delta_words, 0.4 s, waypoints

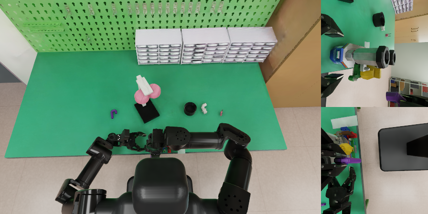R -45 1036 264, -13 99 6, -99 -13 3, 14. L -93 1170 347, 92 38 6, 8 -3 -100, 78. Camera 1248, 0 89 45, 100 0 0

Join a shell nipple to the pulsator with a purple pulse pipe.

R left 4 down 13 away 1 tipaway 5 ccw 1 tipright 4 close 14 L right 17 down 36 away 3 tipaway 2 cw 3 tipleft 2 open 1
